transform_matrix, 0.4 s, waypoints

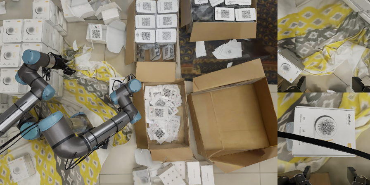R 419 -374 120, 8 18 -98, 97 19 12, 73. L 458 4 288, 12 -34 -93, 65 73 -18, 88. Camera 250 -476 1529, 10 2 -100, 18 -98 0
right matrix: -0.207 0.975 0.083 0.419 0.966 0.190 0.177 -0.374 0.156 0.117 -0.981 0.120; gripper: 0.073
left matrix: -0.748 0.653 0.120 0.458 0.587 0.735 -0.340 0.004 -0.310 -0.184 -0.933 0.288; gripper: 0.088

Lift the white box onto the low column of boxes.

right matrix: -0.206 0.975 0.084 0.419 0.966 0.188 0.178 -0.374 0.158 0.118 -0.980 0.120
left matrix: -0.461 0.860 -0.220 0.414 0.829 0.329 -0.452 -0.158 -0.317 -0.391 -0.864 0.158
